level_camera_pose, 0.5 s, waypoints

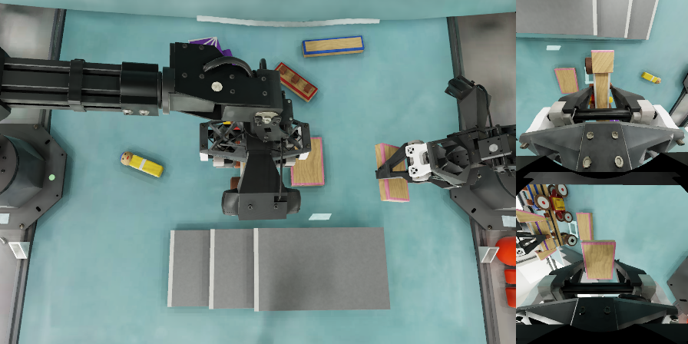R 242 569 117, -60 80 -4, 80 60 3, 63. L -6 540 140, -9 99 -7, -99 -9 -4, 43. Camera 668, 1 98 21, 100 -1 0
R560642279440580496580560503063 L499635285491599493401491496043

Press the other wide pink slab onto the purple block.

R561644280443582496582557503022 L512624287491599493400491497067
